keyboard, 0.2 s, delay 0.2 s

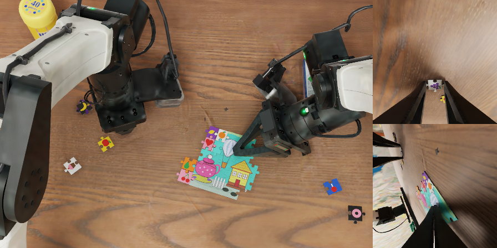R 41 838 322, -81 57 -15, 57 82 7, 0. L -143 835 370, -2 100 -4, 30 -4 -95, 28. Camera 850, -5 92 40, 100 5 0

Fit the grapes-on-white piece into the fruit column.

L> d14 s8 k1 q17 x6
